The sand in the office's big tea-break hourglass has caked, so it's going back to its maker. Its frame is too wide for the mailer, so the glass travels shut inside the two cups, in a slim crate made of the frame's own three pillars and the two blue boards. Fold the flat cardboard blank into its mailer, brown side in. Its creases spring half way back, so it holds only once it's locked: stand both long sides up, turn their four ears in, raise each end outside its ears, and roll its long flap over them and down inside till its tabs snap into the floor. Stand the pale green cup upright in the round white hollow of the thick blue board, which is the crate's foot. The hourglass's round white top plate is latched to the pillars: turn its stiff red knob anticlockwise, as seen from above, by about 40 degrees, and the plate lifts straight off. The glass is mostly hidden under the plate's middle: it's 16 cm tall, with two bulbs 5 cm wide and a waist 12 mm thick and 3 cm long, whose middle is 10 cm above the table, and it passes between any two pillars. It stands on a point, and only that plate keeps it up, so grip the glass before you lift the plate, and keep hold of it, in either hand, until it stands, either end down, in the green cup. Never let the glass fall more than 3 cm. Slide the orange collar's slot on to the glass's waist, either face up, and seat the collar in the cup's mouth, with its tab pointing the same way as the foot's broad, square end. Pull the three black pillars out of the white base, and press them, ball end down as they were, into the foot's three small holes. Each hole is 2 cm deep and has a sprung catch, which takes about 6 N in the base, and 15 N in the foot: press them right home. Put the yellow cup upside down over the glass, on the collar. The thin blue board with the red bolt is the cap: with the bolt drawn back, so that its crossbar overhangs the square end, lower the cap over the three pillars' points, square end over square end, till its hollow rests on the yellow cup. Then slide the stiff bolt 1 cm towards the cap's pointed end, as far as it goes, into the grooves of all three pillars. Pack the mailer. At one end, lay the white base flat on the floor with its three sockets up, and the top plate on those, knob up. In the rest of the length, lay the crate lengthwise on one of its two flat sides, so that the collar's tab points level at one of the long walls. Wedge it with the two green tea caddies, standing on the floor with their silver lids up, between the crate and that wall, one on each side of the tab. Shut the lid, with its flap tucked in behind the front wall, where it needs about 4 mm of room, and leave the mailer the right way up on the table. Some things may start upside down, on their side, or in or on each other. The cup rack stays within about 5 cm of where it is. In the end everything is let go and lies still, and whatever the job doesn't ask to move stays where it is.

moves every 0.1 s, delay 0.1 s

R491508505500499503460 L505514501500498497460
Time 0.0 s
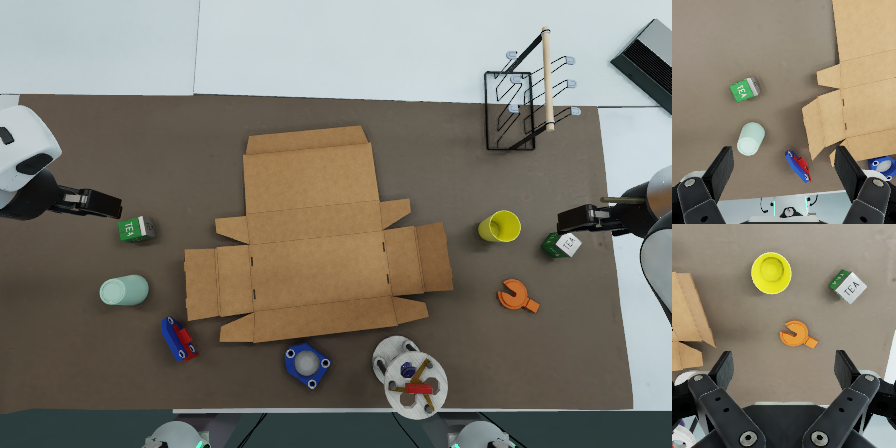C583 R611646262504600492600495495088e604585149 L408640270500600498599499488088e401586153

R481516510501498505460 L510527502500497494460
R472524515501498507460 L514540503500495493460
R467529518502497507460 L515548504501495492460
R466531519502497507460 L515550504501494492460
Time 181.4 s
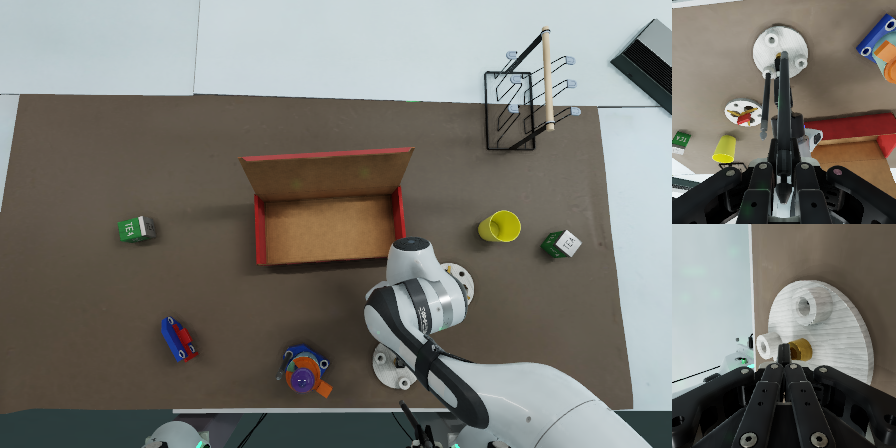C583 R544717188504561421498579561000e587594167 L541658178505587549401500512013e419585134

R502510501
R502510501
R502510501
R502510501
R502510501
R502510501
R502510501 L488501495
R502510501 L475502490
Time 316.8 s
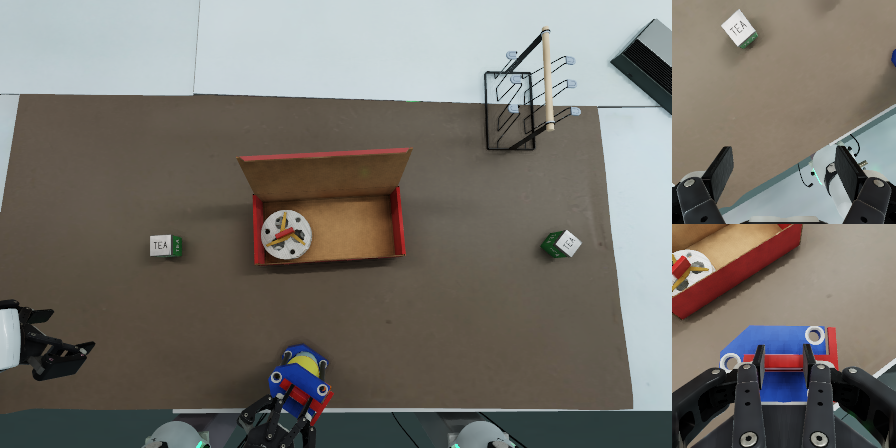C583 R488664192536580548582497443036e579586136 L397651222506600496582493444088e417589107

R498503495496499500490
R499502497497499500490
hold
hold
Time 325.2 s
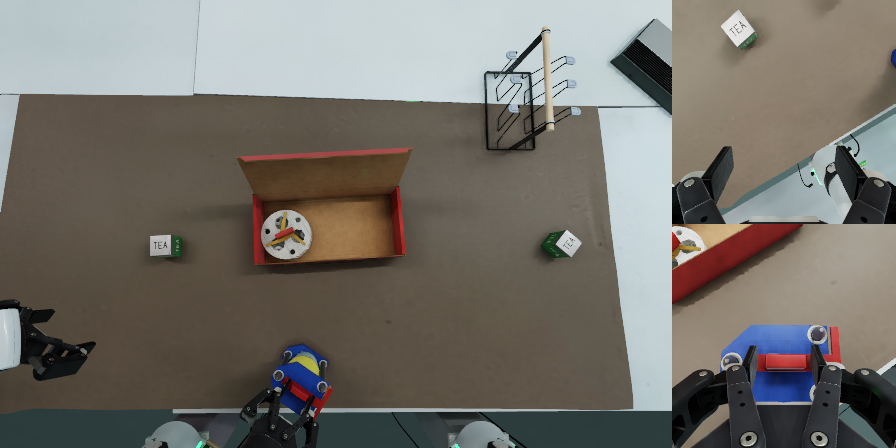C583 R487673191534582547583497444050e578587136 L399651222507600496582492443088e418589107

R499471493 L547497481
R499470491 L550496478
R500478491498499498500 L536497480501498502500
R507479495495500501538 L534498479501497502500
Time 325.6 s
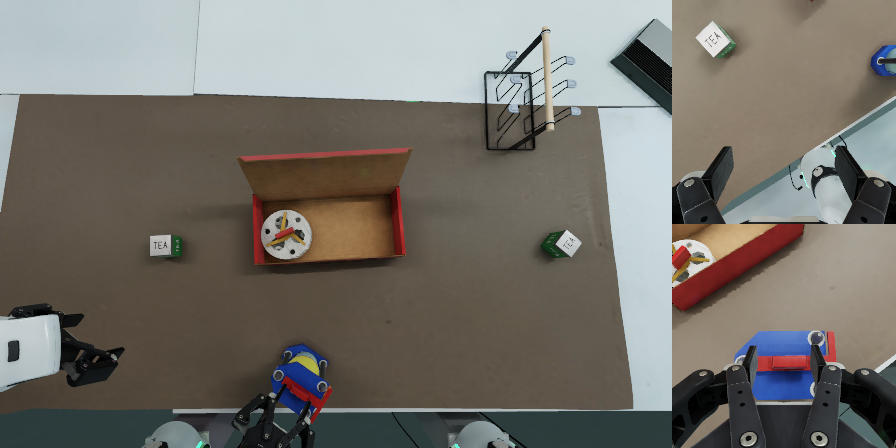C583 R486664191534581547582499443050e579586136 L412650219507600495581492442088e419590104

R515478499491500505538 L536499479501497501500
R522475502488501509537 L542500478501497501500
R520480503489501508524 L532500482
R525487507490500509511 L533500481501498502500
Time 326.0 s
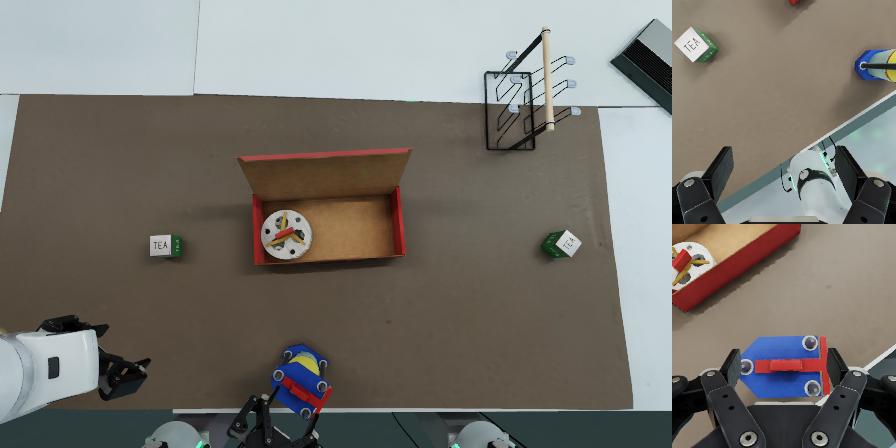C583 R489657192530586541581500441088e584585134 L423650215506600495581492442088e420592099

R530496508489500510500 L536500480
R535501510487500512500 L542500478
R529503507490500509500 L532500482502497501500e497509480
R531503508490500510500 L532500481502497501500e497510480
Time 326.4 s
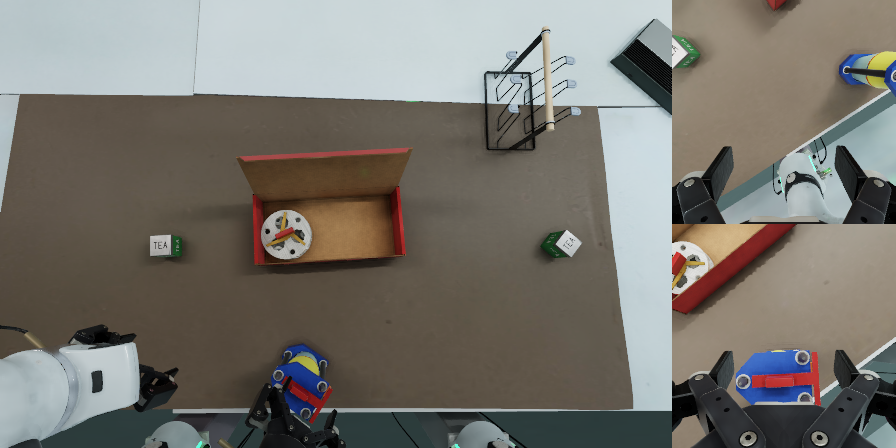C583 R497655197522592533580502440087e592583131 L434650211506600495581492442088e421594096

R531505506489500511500 L535501480502497500500
R533506509488500513500 L541502479
R527505506491500510500 L531502482
R528505507491500511500 L531503482502498502500
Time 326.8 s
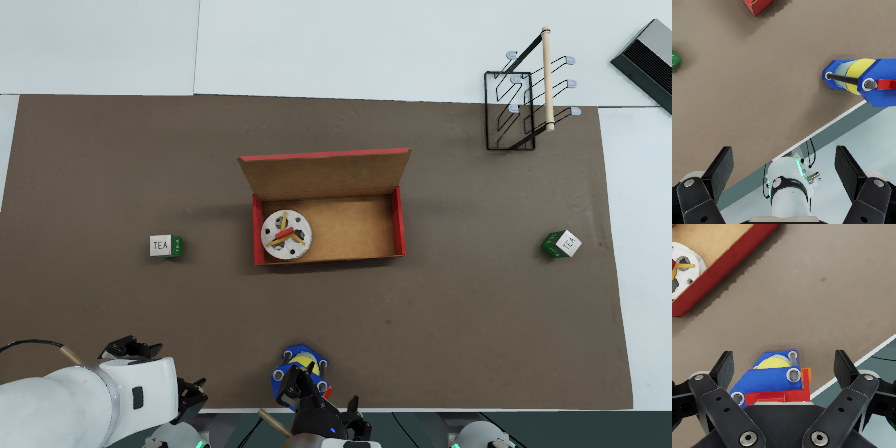C583 R505655202514596524578505437087e601582128 L445651207507600495581491443088e420595093

R528506506489500512500 L534503481502498501500
R531506509488500514500 L540503480
R525505506491499511500 L530501484502498501500
R526505507491499512500 L531502485502498501500
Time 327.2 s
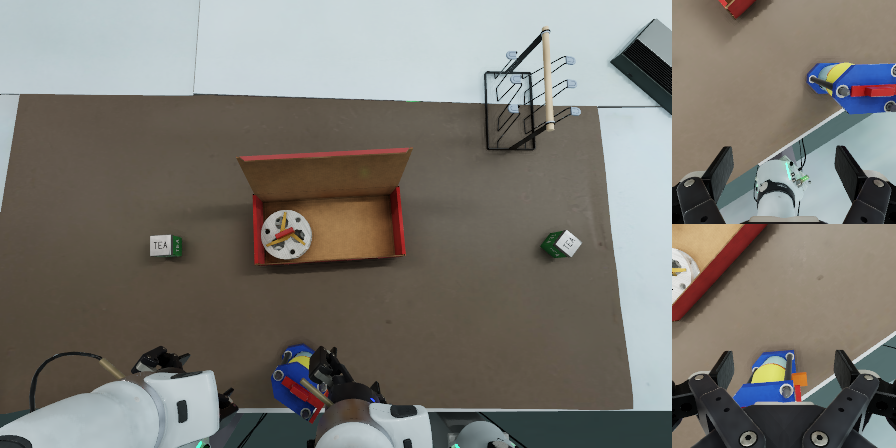C583 R514655207504599516576507435087e607582126 L455653202506600494581491442088e421596091

R525506506490500513500 L535502485503497501500
R529507509488500514500 L542504484503497501500
R522506506491500512500 L533501488503498501500e498504492
R523506507491500512500 L533504488503498501500e497504493
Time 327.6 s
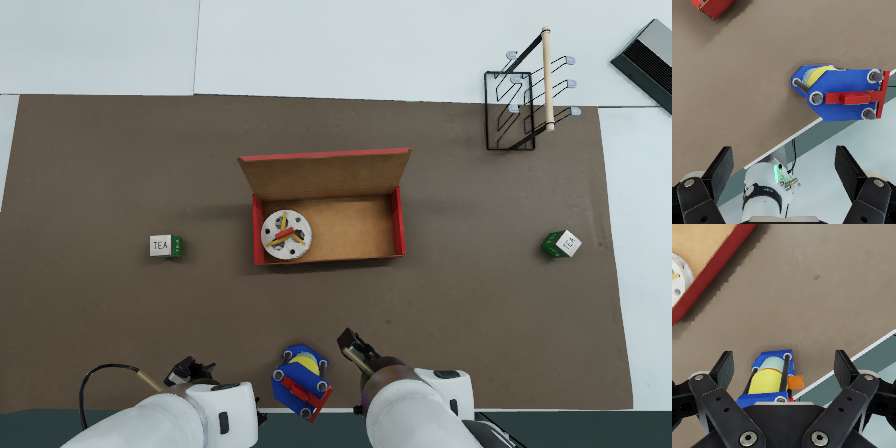C583 R522657212494600507574509433087e612583124 L465655198505600493581492443088e421597090

R522506506490500513500 L535507488503498500500
R526506509489500515500 L541511487503498500500
R520505506492500512500 L532509490502498500500
R523505509491500514500 L528514491
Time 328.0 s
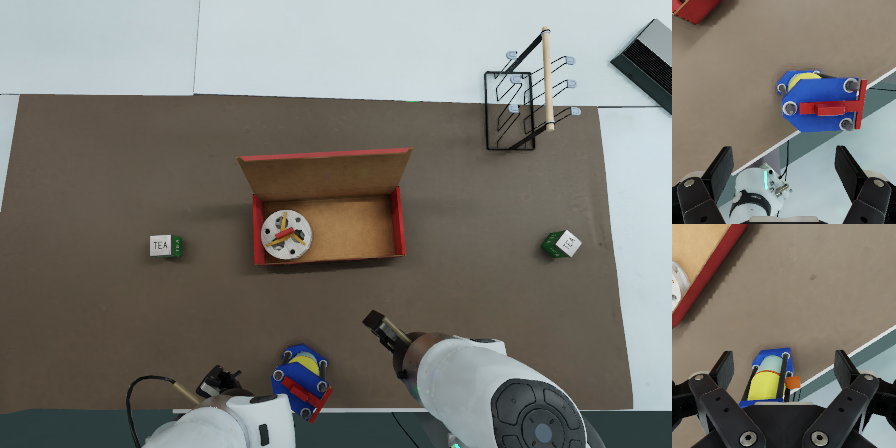C583 R531658217484599498571510430087e615583124 L475659194505600495582493442088e421598089

R523506509490500515500 L526518492
R524506510490500515500 L524520493
R525506510489501516500 L519523495
R520505507489501515500 L513521496
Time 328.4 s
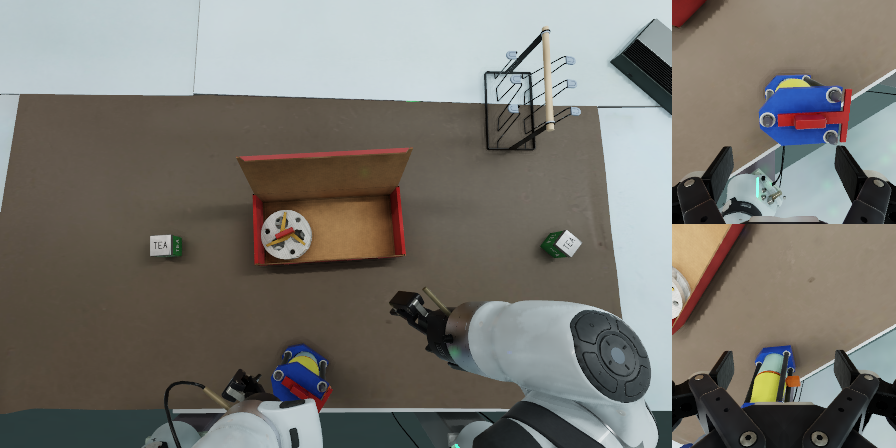C583 R539660222472596491568513428087e618584125 L481664192505600495582494442088e423599089

R515504504490500513500 L509518498
R510503502491499511500 L507515498
R504503501493499508500 L507511499
R502503501493499508500 L507506499
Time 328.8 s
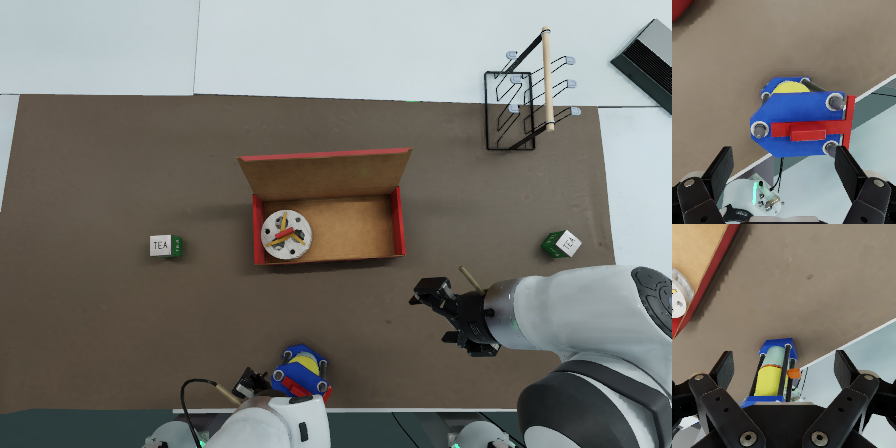C583 R545661224462591485565515425087e620584126 L482669192504600496582494443088e423599088

R501504502492499509500 L507503499
R501504503492499509500 L507502499
R503503504492499509500 L507501499
R502502505492499509500 L506502498
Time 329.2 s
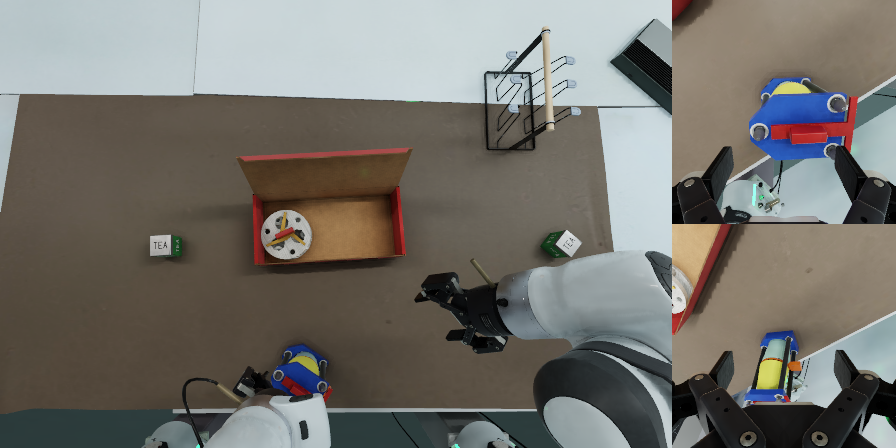C583 R547662225456588480563514423087e620584127 L482669192505600496582494443088e423599088

R501500505493499508500 L506502498
R499499504495499506500 L504501498
R496499503496498505500 L503501499
R494498502497498504500 L503501499
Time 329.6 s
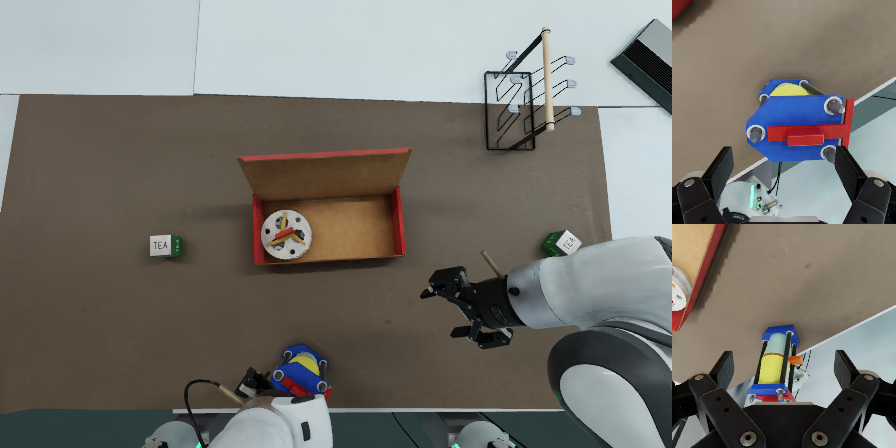C583 R549662226452585477561514422087e619584129 L483670191505600496582494444088e423599088

R494498501498498503500 L502501499
R494498501498498503500
R495498501498498503500
R496499502498498502500
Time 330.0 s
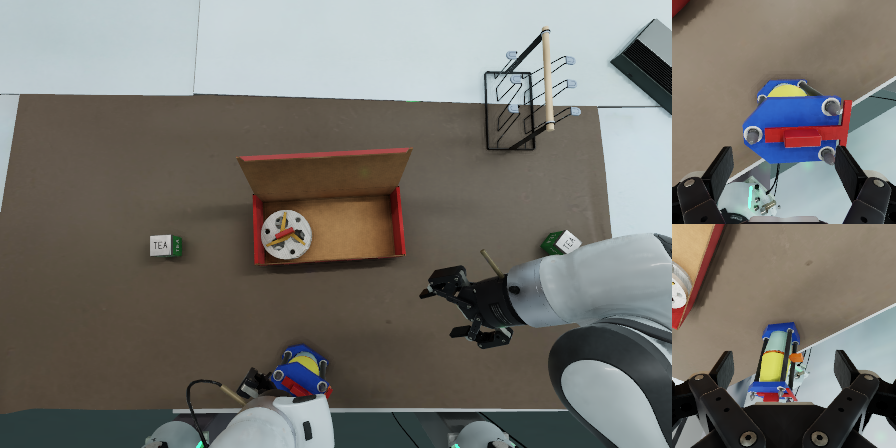C583 R548662225450583476561514422087e619584130 L484670191506600496582493444088e422599089

R498500502
R499501502
hold
hold
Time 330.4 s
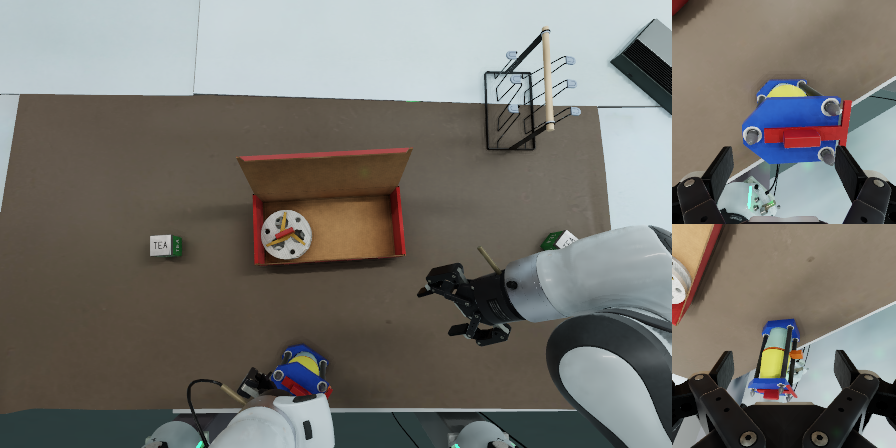C583 R547662226450583475562514423087e617583131 L484670191506600496582493444088e422599089

R500499498
R500498498
R500499498
R500499498
R500499498
R500499498
R500499498
R500499498 L499507500
R500499498 L499512500
R500499498 L499514500501499500500
R500499498 L501515500
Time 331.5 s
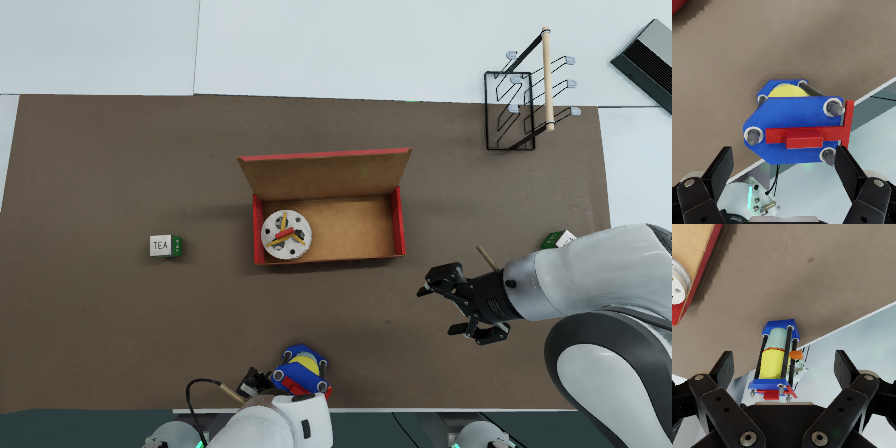C583 R547662226450583474562514423087e617583132 L483671191506600496583493444088e422599089

R500499498 L502514499
R500499498 L502513499
L502513500
L503511500
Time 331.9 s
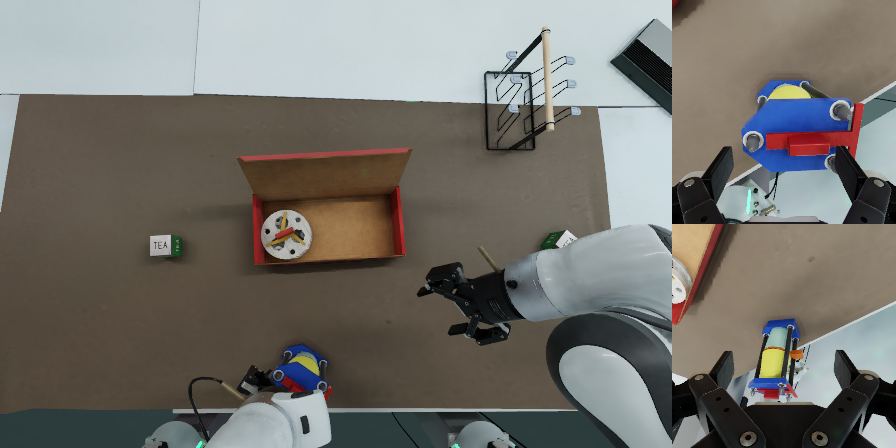C583 R547662226450583475562514423087e617583131 L483675191506600496583493445088e422599088

L503509500
L503507500
L503505500
L503504500
